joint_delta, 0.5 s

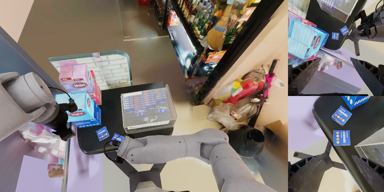R joints -52 -71 4 -110 97 59 -67, 245 102 74, 22 24 -95, 86 -50 8, 81. L joints 98 74 -83 -123 -93 27 -40, 299 282 343, 2 7 -100, -86 -51 -6, 82. Camera 115 6 868, 48 -6 -88, -12 -99 0

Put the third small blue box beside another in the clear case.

R855201261912799502744501 L449504518536604433397501
